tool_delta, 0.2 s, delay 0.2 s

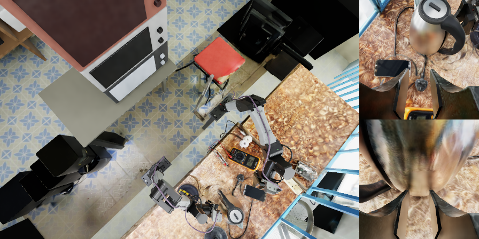R 236 1210 -332, 93 35 -12, -13 0 -99, 30. L 411 1005 -174, -29 43 -86, -95 -2 31, 32. Camera 1271, 0 98 18, 100 0 0

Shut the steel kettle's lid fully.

R496498479500498501501 L500500500500500500499
